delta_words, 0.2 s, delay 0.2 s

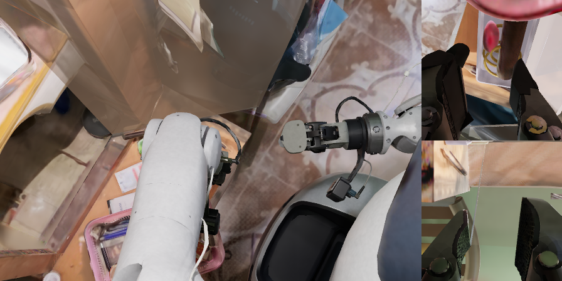R 138 1019 173, -100 4 -8, -4 -100 -1, 32. L -6 1020 124, 15 99 1, -98 15 15, 26. Camera 1078, 0 99 17, 100 0 0

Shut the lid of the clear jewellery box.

R open 1 L left 46 up 30 away 5 tipaway 4 cw 4 tipright 12 open 19
